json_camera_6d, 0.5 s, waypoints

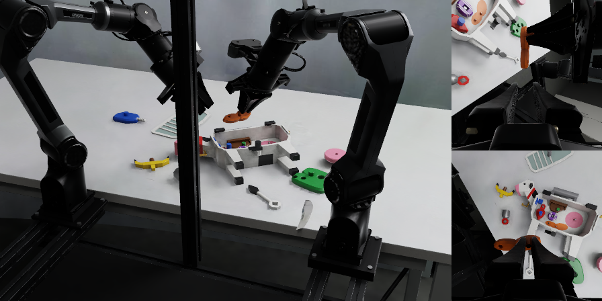R 43 -98 1303, -38 64 67, 78 -17 61, 9. L -48 -98 1258, 69 72 7, 53 -44 -73, 23. Camera 740, 0 -87 -49
{"right": {"position": [0.043, -0.098, 1.303], "rotation": [-0.502, -0.750, 0.430, 0.776, -0.171, 0.607], "gripper": 0.009}, "left": {"position": [-0.048, -0.098, 1.258], "rotation": [0.490, -0.542, 0.683, 0.530, -0.436, -0.727], "gripper": 0.023}}

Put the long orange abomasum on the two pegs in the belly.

{"right": {"position": [0.084, -0.068, 1.432], "rotation": [-0.297, -0.487, 0.821, 0.955, -0.136, 0.264], "gripper": 0.000}, "left": {"position": [-0.049, -0.098, 1.258], "rotation": [0.490, -0.542, 0.682, 0.531, -0.435, -0.727], "gripper": 0.024}}
